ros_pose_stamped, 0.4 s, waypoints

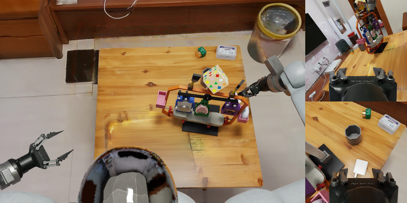R 561 -401 137, 31 31 -90, 58 -81 -8, 63. L 307 260 244, 60 -74 -31, -77 -43 -48, 72. Camera -64 -32 1318, 44 0 -90, 0 -100 0
right_pose: {position: {x: 0.5614, y: -0.4006, z: 0.1365}, orientation: {x: -0.930, y: -0.289, z: -0.199, w: 0.106}}
right_gripper: {position: 0.0635}
left_pose: {position: {x: 0.3071, y: 0.2605, z: 0.2444}, orientation: {x: 0.615, y: -0.523, z: 0.580, w: 0.104}}
left_gripper: {position: 0.0717}

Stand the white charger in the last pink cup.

right_pose: {position: {x: 0.5758, y: -0.3909, z: 0.0993}, orientation: {x: -0.954, y: -0.226, z: -0.179, w: 0.083}}
right_gripper: {position: 0.0648}
left_pose: {position: {x: 0.3069, y: 0.2604, z: 0.2443}, orientation: {x: 0.615, y: -0.524, z: 0.580, w: 0.104}}
left_gripper: {position: 0.0726}
